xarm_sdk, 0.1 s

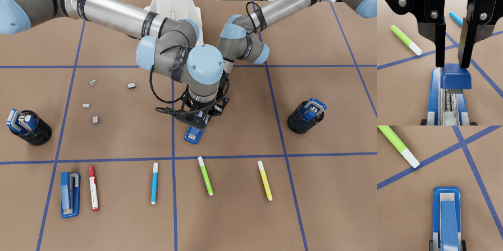R 481 85 109, -14 8 -99, -45 -89 -1, 18. L 446 100 17, 63 -32 -71, -46 -89 -1, 57. Camera 852 -10 807, -42 6 -91, 5 100 5
right.set_servo_cartesian([481.4, 84.6, 109.2, -179.6, 9.5, -27.0])
right.set_gripper_position(173)
left.set_servo_cartesian([445.8, 99.6, 16.7, -179.6, -44.7, -27.9])
left.set_gripper_position(554)

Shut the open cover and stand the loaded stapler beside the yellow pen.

right.set_servo_cartesian([454.3, 95.9, 75.3, -180.0, 14.3, -27.0])
right.set_gripper_position(40)
left.set_servo_cartesian([445.8, 99.7, 16.6, -179.5, -44.7, -27.9])
left.set_gripper_position(169)
